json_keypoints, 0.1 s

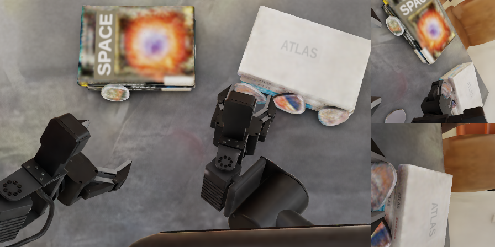R 398 -91 55, 80 -33 -49, -32 -94 11, 67. L 288 161 173, 51 -50 -70, -70 -72 0, 88. Camera 154 38 911, 22 -1 -98, -2 -100 0
{"right": {"points": [301.3, -51.3, 114.4, 411.5, -50.3, 50.2, 383.9, -131.9, 60.0]}, "left": {"points": [227.0, 221.2, 257.3, 250.5, 122.8, 173.3, 325.7, 199.7, 173.1]}}

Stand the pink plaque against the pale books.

{"right": {"points": [303.0, -50.3, 114.9, 410.8, -56.6, 51.2, 386.9, -125.2, 59.4]}, "left": {"points": [222.9, 222.2, 255.6, 246.3, 124.0, 171.3, 321.5, 201.5, 171.0]}}
